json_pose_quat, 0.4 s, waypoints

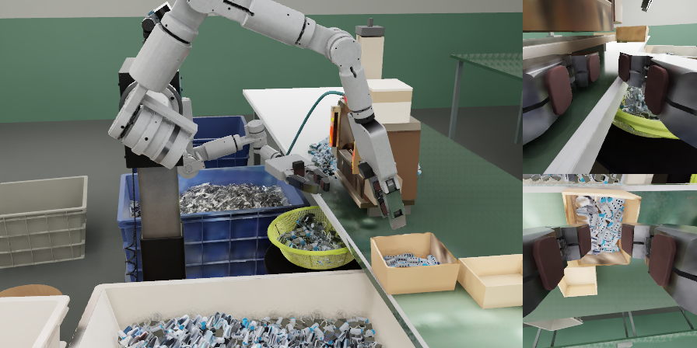R 592 -518 173, 34 8 -94, -1 100 8, 51. L 565 91 19, 38 -92 -6, -93 -37 -6, 37. Camera 84 -1769 769, 13 93 -34, 99 -14 0
{"right": {"position": [0.592, -0.518, 0.173], "rotation": [0.174, 0.002, 0.984, 0.043], "gripper": 0.051}, "left": {"position": [0.565, 0.091, 0.019], "rotation": [0.365, 0.592, -0.424, 0.579], "gripper": 0.037}}

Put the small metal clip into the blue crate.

{"right": {"rotation": [0.172, 0.001, 0.984, 0.044], "gripper": 0.053}, "left": {"position": [0.573, 0.080, 0.019], "rotation": [0.368, 0.594, -0.423, 0.577]}}
